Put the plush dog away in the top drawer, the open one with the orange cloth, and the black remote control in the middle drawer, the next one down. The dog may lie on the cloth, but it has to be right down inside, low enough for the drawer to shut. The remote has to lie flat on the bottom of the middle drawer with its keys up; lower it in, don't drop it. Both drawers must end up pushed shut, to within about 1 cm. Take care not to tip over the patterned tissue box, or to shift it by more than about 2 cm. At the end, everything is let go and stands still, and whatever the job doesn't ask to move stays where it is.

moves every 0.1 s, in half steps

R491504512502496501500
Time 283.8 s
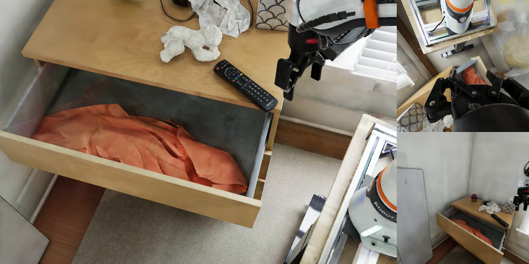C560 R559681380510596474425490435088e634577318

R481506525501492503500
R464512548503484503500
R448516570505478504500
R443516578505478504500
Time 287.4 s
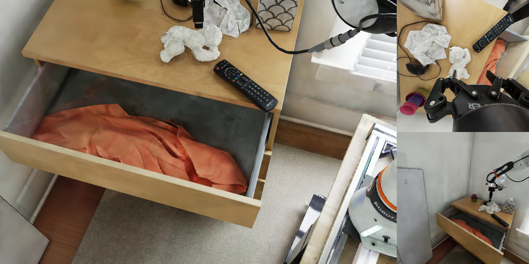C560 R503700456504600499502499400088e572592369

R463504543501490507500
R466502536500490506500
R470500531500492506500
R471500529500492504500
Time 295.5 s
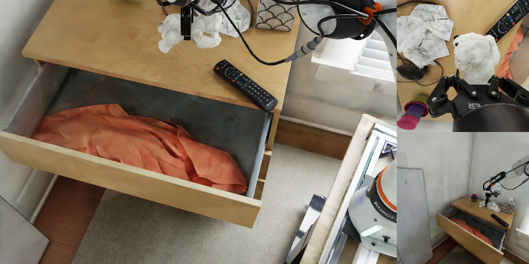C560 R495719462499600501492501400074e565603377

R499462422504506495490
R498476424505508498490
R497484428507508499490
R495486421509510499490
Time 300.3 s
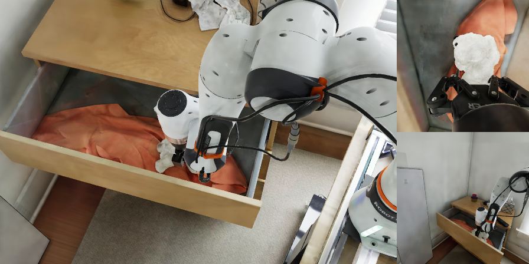C560 R494782398507598517475518405073e539621356

R469522518
R470516516
R470512516
R471510514
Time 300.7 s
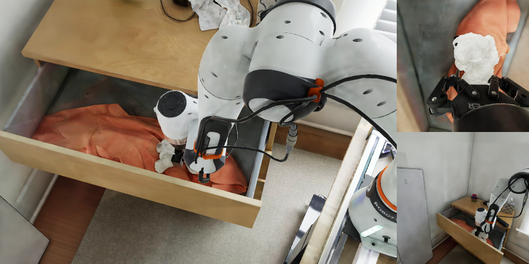C560 R493783399506598517475518405072e539623357

R473510513
R481510510499502502460
R490508504499502502460
R496506500500500500460
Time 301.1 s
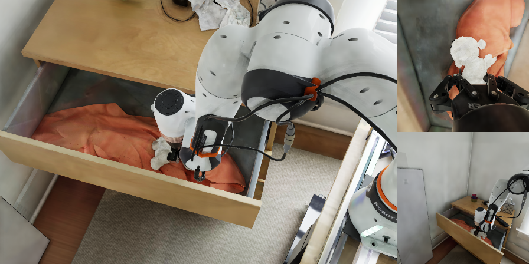C560 R490784400504598517473517405061e539625358

R501504498500500500460
R503504497501500498460
R503502497
R503502497
R503502497
R503502497
R503502497
R505502498
R505502498
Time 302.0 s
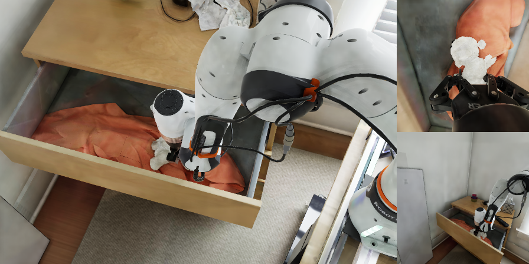C560 R489784400504598517473517405060e538625358

R504502500
R504500500498500499528
R504500500498500499528
R504500500498500499528
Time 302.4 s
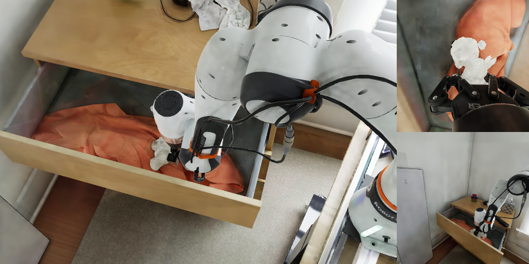C560 R490785400505598517473518405071e538625357

R500498500500500500521
R495490502499500502512
R490486504
R492486503
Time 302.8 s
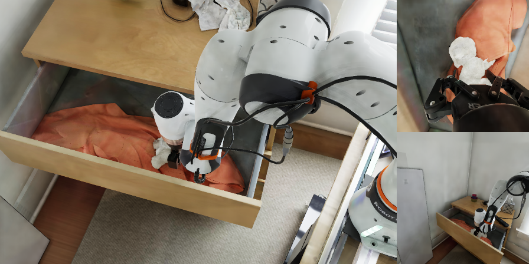C560 R490786400505598517474518405088e538626357

R497488503
R499488502
R502490501
R504492500
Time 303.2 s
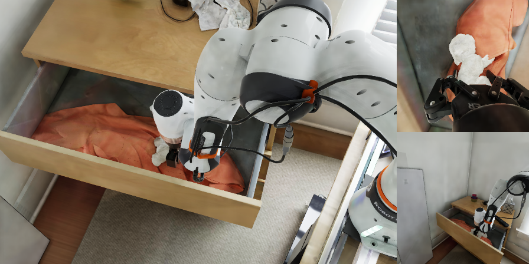C560 R489785401505598517473518405088e538626358

R505496498
R509498495
R509498495
R509498495
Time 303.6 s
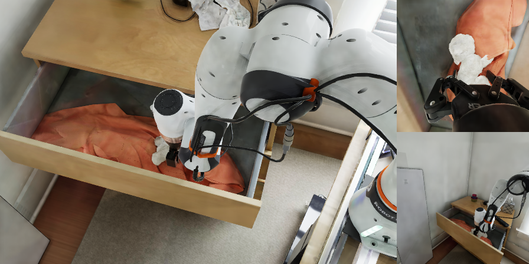C560 R490784400505599517473517405088e538625358

R505498498
hold
hold
hold
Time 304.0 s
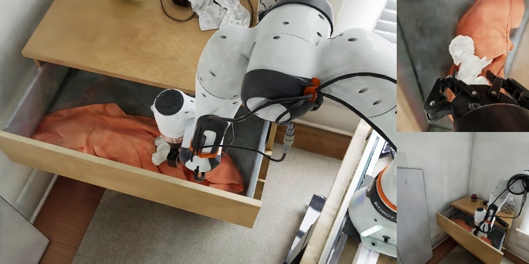C560 R490784400505599516473517405088e539624358

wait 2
R498472499
R499442497
R498396495
R499358491
R504334484
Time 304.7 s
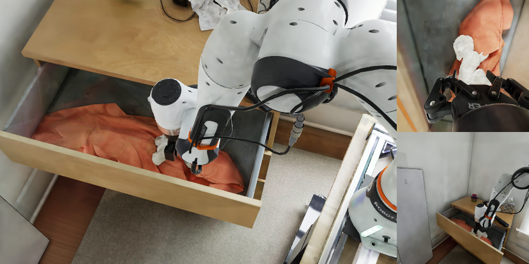C560 R488771400504599516473517405088e543615356

R508322480
R518334451505498498500
R525348426510498496500
R532396405515500495500
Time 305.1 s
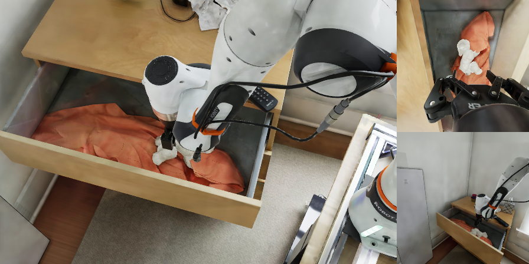C560 R489748395505598518475519405088e554598350

R534438395517502496500
R533470397519504497500
R525488426516504498500
R522496434516504498500
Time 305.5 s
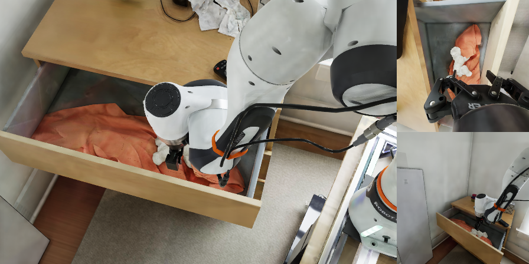C560 R493742379508597524476525406088e559591338

R517498436516504498500
R516498427518504499500
R511496440517504500500
R509496435517504500500
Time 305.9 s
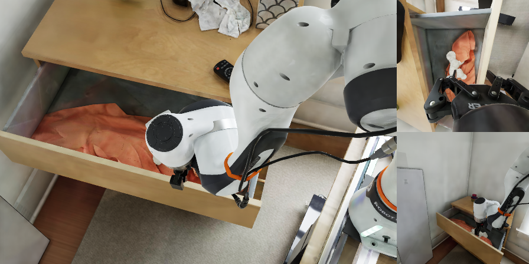C560 R497743367510595530477531408088e560590331

R510496431517504500500
R513496425519504501500
R508496438516504502500
R509496435516502502500
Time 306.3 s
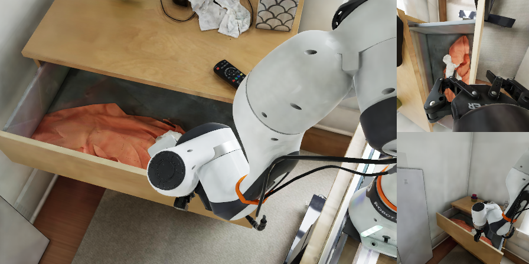C560 R500744355512593536477538410088e561590325

R507496434518502503500
R508496426519502501500
R504496437516504502500
R505506433518502503500
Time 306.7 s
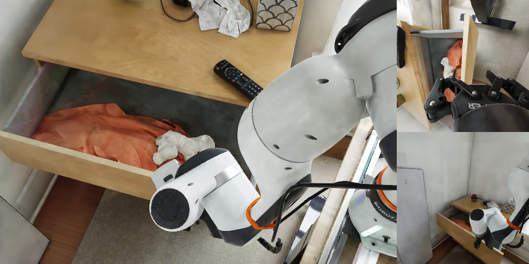C560 R503744344514590542478544413088e562590318

R504514431519502501500
R505522424522502500500
R497524438519502501500
R490550460521502502500
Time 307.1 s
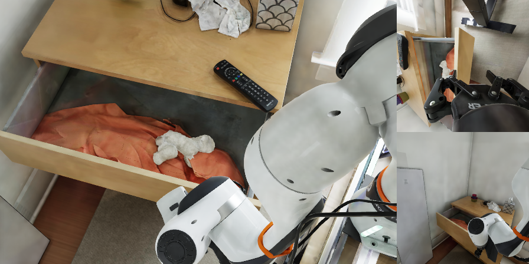C560 R508745333516587547480550416088e563591312

R487576478523504503500
R487598488523504501500
R481588493521502502500
R479594498520500504500
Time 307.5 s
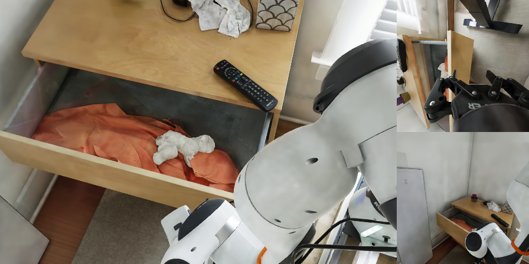C560 R511755331518583553480556420088e557598305

R477598504520500504500
R477606508520500504500
R475594507517500505500
R475600507517500505500
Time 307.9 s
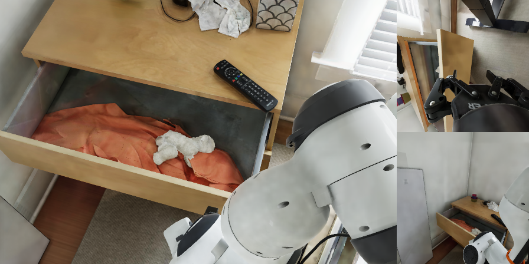C560 R512766332521578559481562424088e551609300

R475604507519498506500
R477612508519498506500
R476598506517498505500
R479602509517498505500
